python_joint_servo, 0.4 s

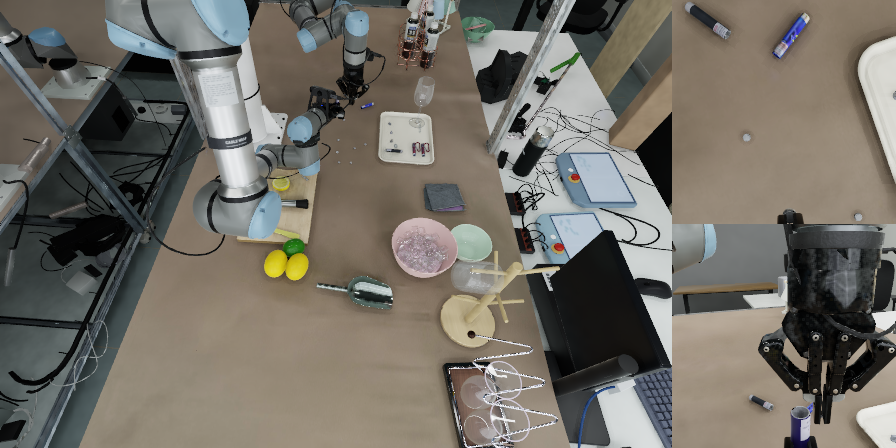R joints 17 -68 89 2 87 13, 350 -15 174, 34 88 -34, 93 -36 0, 12. L joints -30 -136 -98 -77 -111 -136, 407 58 144, 0 1 -100, 93 -36 -1, 7. Camera 417 -1132 1011, -3 57 -82, 100 6 0
right.servo_j([0.294, -1.193, 1.554, 0.036, 1.510, 0.229])
right.gripper.move(0.012)
left.servo_j([-0.531, -2.375, -1.716, -1.344, -1.945, -2.377])
left.gripper.move(0.007)

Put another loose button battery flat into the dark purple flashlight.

right.gripper.move(0.000)
left.servo_j([-0.487, -2.537, -1.828, -1.088, -1.916, -2.412])
left.gripper.move(0.000)
